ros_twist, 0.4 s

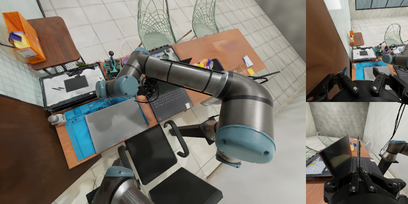R 436 -75 148, -12 -88 -46, -99 7 12, 6. L 380 429 462, 56 -3 -83, -9 -100 -3, 88. Camera 268 168 716, 16 -32 -93, -44 -87 22

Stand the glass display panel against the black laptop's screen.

right_twist: {linear: {x: 0.022, y: 0.020, z: -0.072}, angular: {x: -0.20, y: 0.41, z: 0.06}}
right_gripper: {position: 0.000}
left_twist: {linear: {x: 0.000, y: 0.000, z: 0.000}, angular: {x: 0.00, y: 0.00, z: 0.00}}
left_gripper: {position: 0.088}
